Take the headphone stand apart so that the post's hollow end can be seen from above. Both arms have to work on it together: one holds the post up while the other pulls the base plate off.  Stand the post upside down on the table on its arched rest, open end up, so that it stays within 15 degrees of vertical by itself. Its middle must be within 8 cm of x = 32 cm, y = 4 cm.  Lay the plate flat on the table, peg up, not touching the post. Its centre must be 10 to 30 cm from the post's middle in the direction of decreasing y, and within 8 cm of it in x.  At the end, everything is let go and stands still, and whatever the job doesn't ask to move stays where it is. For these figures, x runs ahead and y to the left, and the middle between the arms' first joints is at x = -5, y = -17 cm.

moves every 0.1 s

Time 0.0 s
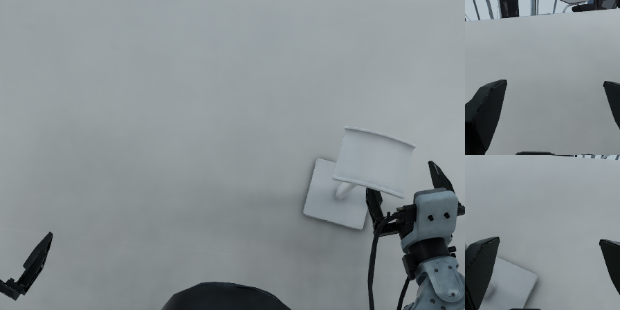C578 R558719289479535591598510519082e538712210 L434700270552524582585493448082e443708207

R500500500501500499500 L506500502501502500500
R501499500501499497500 L512499503502504501500
R501499499502499496500 L516499505503505502500
R501499499502498496500 L517498505504506502500e502496491
R501499499502498496500 L517499505504506502500e500495489
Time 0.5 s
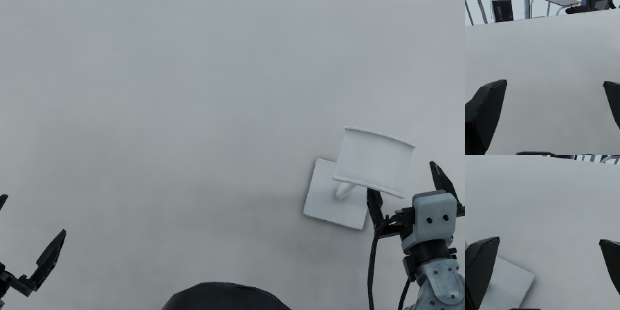C578 R558719288479534592598506520082e538711210 L438701271557522579582495443082e444708206

R501499500502498496500 L519497505504507501500
R501499500502498495500 L519496506505506501500
R501499499502498495500 L518497505504506502491
R501499499501499495500 L518498505504506502491e501498495
R501499499501499495500 L517499505504506502495e499497495
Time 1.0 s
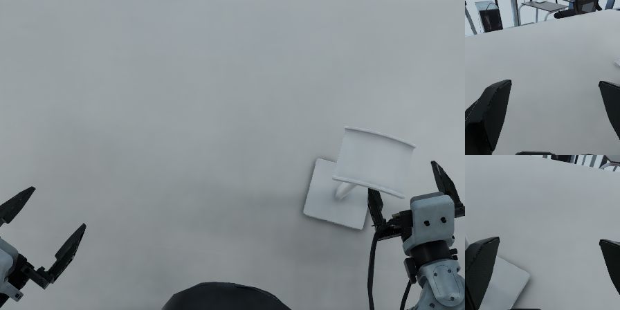C578 R559719288479534592598499522082e538711209 L446700273563519575577500436073e445708205

R502499500502499495500 L519498504504506501500
R502497500503498495500 L519497505505506501500
R502499500502498496500 L519497505504506501500
R502499499502499496500 L518498505504506502500
R501499499501499497500 L512499503503504501500
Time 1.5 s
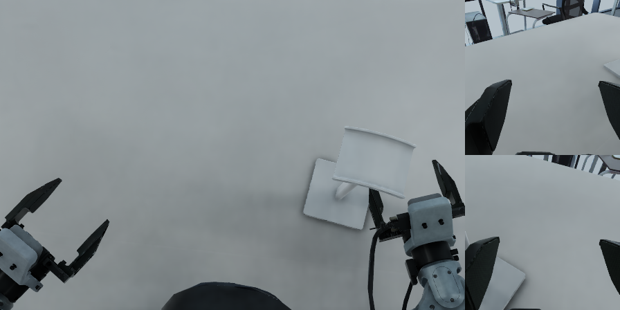C578 R559718288479532592597493524082e539711208 L453699275569515571571504430073e445708205

R501499499501499497495 L512499503503504501495e499498498
R501499499501499496495 L514498504503504501495e498498498
R502499499502499495500 L517498504504506501500
R502499499502499495500 L519497504505506501500
R502499500502499495500 L518498505505506501500
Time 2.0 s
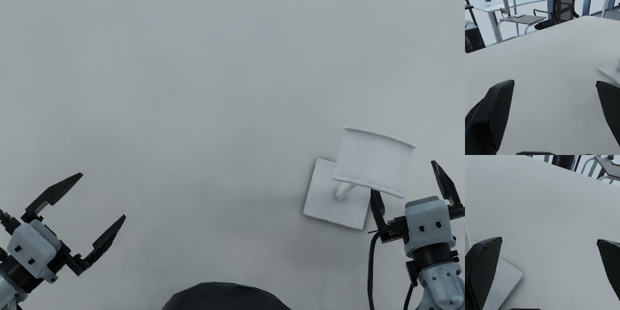C578 R559718288479532593596487526078e539711207 L459699277573513567566508426069e445708206

R502499500502499496500 L518498505504505501500
R502499499502499496500 L518498505504505501500
R502499499501499497500 L514499503503504501500
R503499499501499496500 L514498503503504501495e497499501
R503499499501499496500 L515498503504505500495e497499501
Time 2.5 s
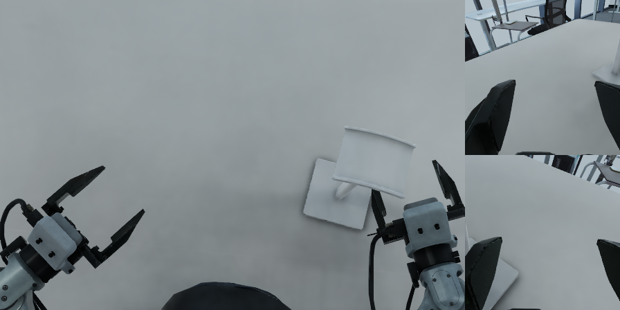C578 R559718288479531593595482527078e540711207 L465699279577511562561512422066e446710208

R502499499502499495500 L518498503504506500500
R502499499502499495500 L518498504505506499500
R502499499502499495500 L517498505504505501500
R503499499502499496500 L517498505504505501500
R503499499502499496500 L518499504504505500500
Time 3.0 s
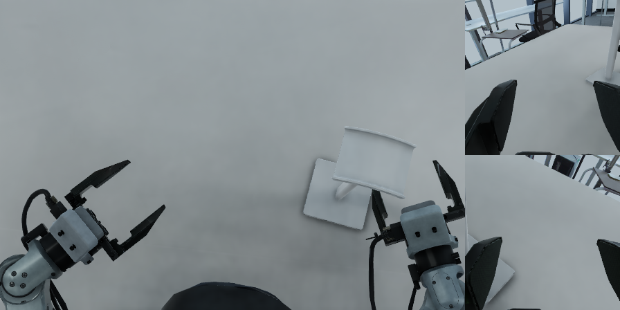C578 R559717287479530593593476529078e541710206 L472699281582507557555515418064e446710210

R502499500501500496500 L514499503504504500500
R503499499501500496494 L514499503504504500495
R503499499501500496494 L515498504504505500495e497501507
R502498499502499496500 L518497505504505500500e497501508
R503499499502499496500 L518498504504505500500
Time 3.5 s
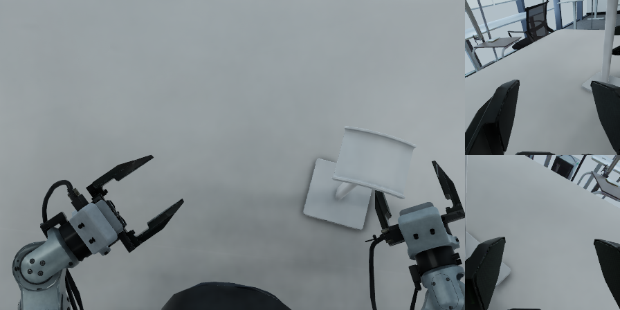C578 R560717287479529593591471529072e541710205 L479699283586505552550519415060e446711213

R503499499502499495500 L518497504504505499500
R503499499502500495500 L518498504504506500500
R503499499502500495500 L518498504504506500500
R502499499502500496500 L515499503504504500500
R502499499502499497500 L515498503504504499495
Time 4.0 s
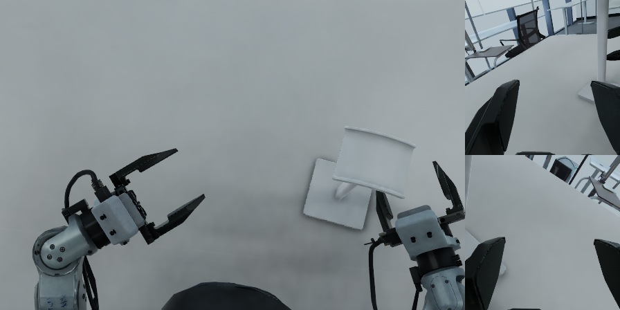C578 R560716287480528594589465530072e542710205 L485699284589502546544523413059e447713217

R503499499502499496500 L517497504504505499495
R503499499502499496500 L518497505505505499500
R503499499502500496500 L518498504505505499500
R503499499501500496500 L518498504504505499500
R504499499501500495500 L519497504504506499500
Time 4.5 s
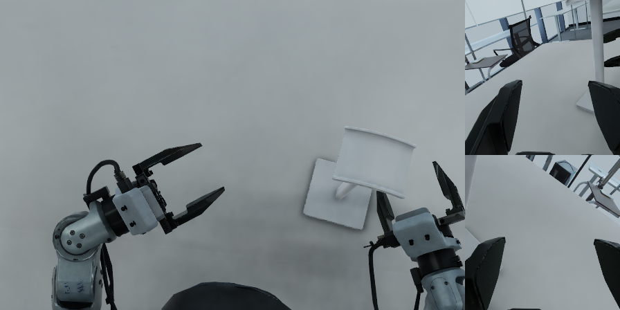C578 R560716287479527594586460530072e542710204 L492698286592498539538527412055e449714222

R503499499502500495500 L519497504505506499500
R503499499502500496500 L516497503504505499500
R503498498503499493495 L510497501524501510500
R504498498505498489495 L506497499545498521500
R504497497506497486494 L504497498560497528500
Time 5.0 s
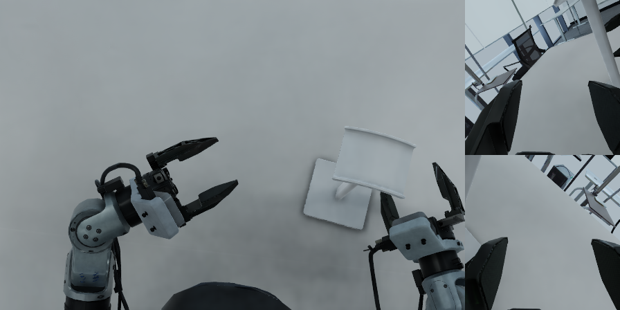C578 R560715286480525595581449530067e543709204 L496698289593499537531559426055e451714225

R504497497507497485500 L504497497563497530500
R504497497507497485500 L504497497564497531500
R505497497507498485500 L503499496563497531500
R505496496507498485495 L503501496562498531500
R506496496507498485495 L502503496561497531500
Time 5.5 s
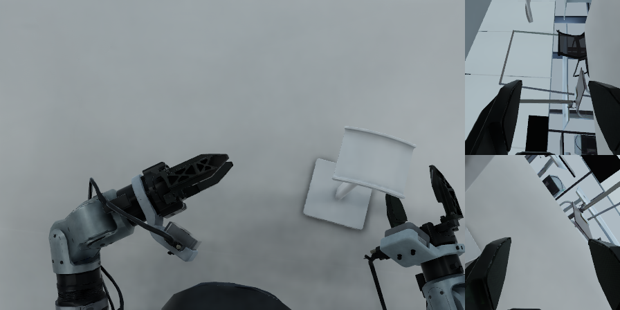C578 R560714285480521596565430529062e546708203 L496694290590497543497599513055e450714232

R506496497507498485495 L502505497560496532500
R506497497507499485500 L500508498559495534500
R505497497507499485495 L496512501558492536500
R505496496507499485500 L502500499565496533500
R505497496506500487495 L520485494548507512500
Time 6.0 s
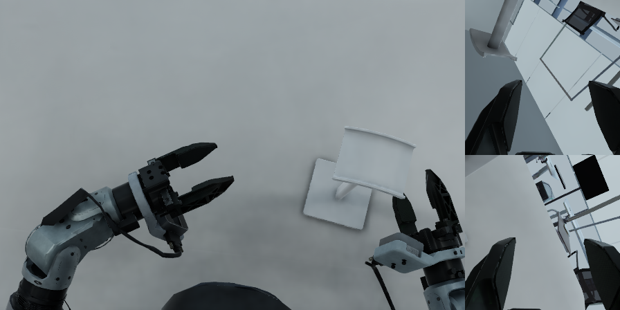C578 R561713284480516597547415524055e548708202 L495697290589504546457543579055e434705232

R506497497505500490500 L521487495530510500500
R506497498504500491500 L518492498515510495500
R506497498503500493500 L515495500506509494500
R505496498504501493500 L513498502506509498500
R506496498505501492500 L514497503507509498500
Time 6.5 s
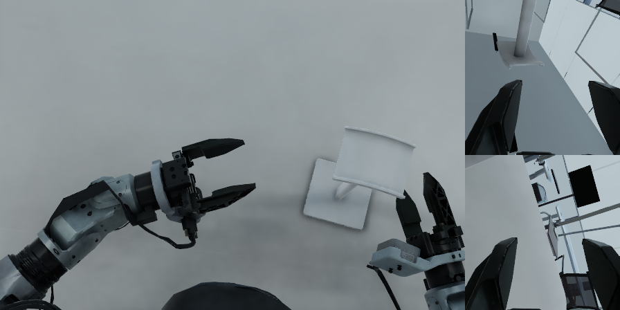C578 R561712283481513597536409520052e549707202 L503695289594491532471526592055e428696243

R506497498505501492500 L516496503508510498500
R505498498504500493500 L513498502506509498500
R506497498503501493495 L513498502506509498500
R505496498504501492495 L514497503506510498500
R505495498505501492500 L515496504507510498500
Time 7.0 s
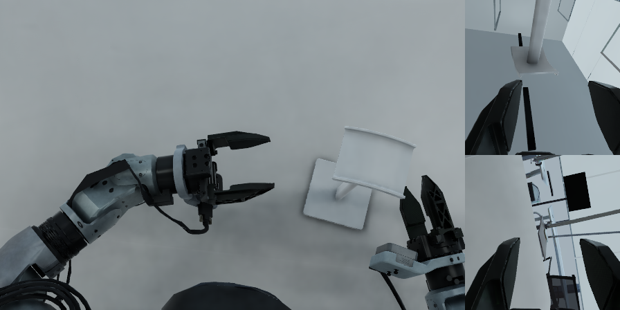C578 R561712283481511598525404515048e549707202 L510695289598486516487520597055e433696251

R505496498504500493500 L513496504507509498500
R505497498504501494500 L511496503506508498500
R506497498503501494500 L510495503506507497500
R506497498503501494500 L510494503506506497500
R505497498503501495500 L509494504506506497500e512492516
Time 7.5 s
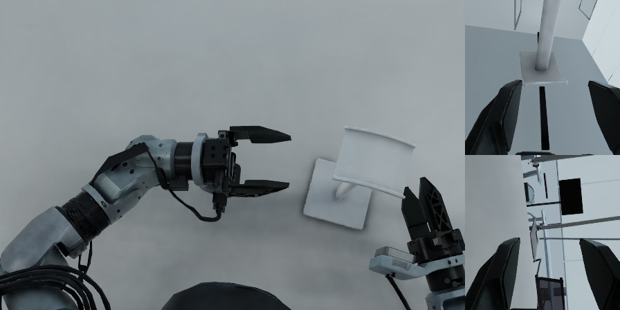C578 R560711282481508598516402512048e550707202 L515695290598483503499514599055e439696257

R505496499503501495500 L508494504505505498500e511491516
R505496499503501496500 L507494504504505497500
R505497499502501497500 L506494503503503497500
R505497499502501497494 L505492504504503497500
R506496499502502497494 L505491504504503497500e508491512
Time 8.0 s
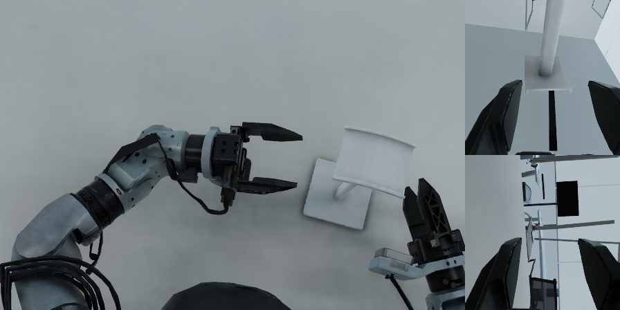C578 R560711282481507598511401510044e550707202 L518695290598481496507511599055e443695261

R506496498502502496500 L506491504505503497500e509489513
R506496498503502497500 L505492504504503497500
R504498499502501497500 L504494504503503497500
R504498499502501497500 L505492504503503497500
R504498499502501497500 L505491505504502497500
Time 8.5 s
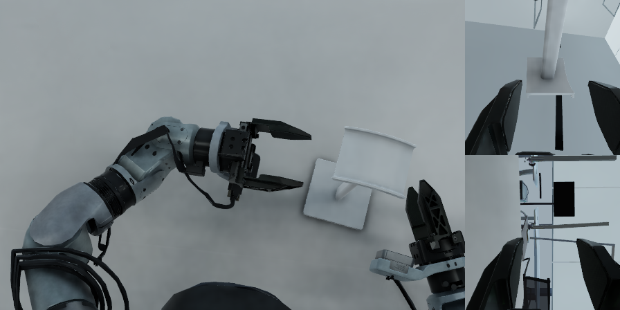C578 R561710282481506598507400507043e550707201 L520695290597479490512509599055e448693264

R503498499502501497500 L506490504504503497500e510491510
R503498499502501497500 L506490504504503497500e511490511
R503498499501501497500 L505492505504503497500
R504498499501501497500 L505494504503502497500
R504498499 L504492505504502498500
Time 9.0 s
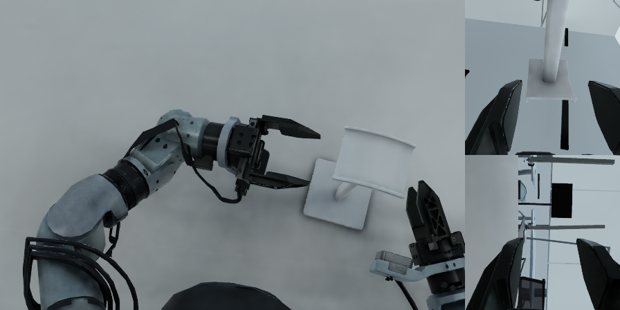C578 R560710281481505598503400506043e550707201 L523695290596477484517506598055e452692267

R503498499 L502490504504501498500
R503498499 L502490504503500498500
R503498500 L501490503503500498500
R503499500 L501490503503500498500
R502499500 L501490503503500498500
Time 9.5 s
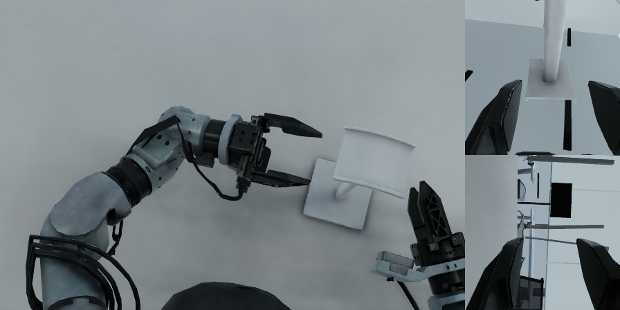C578 R561710281481505598502400505043e550706201 L523695290596477483519504598055e453692267

L501492503
L501495502
L501497501
hold
hold
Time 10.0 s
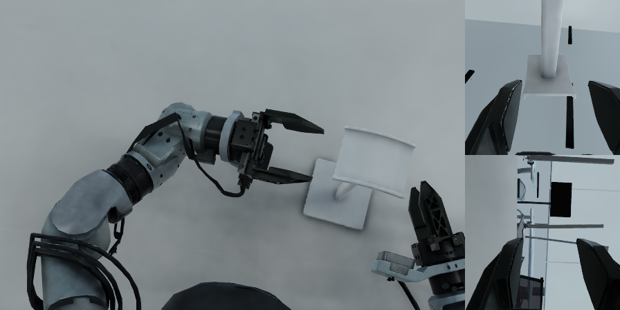C578 R561710281482505598502400505043e550706201 L523693291596476483518503598055e454691268

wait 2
L505497498499500499500
L510495497499500498500
L514493495499501497500
L515493495499501497500
L514493496499501497500
